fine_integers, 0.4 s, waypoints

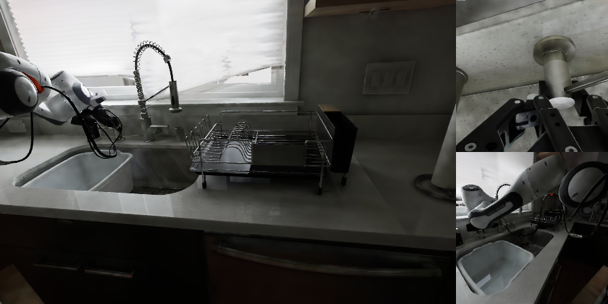R 706 548 61, 59 6 -81, -12 99 -1, 31. Camera 94 -605 413, 73 56 -40, 59 -81 -5
70637,54817,6104,-1520,25049,311,3055

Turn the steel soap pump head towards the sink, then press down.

70503,54693,6079,-6283,24369,1989,44
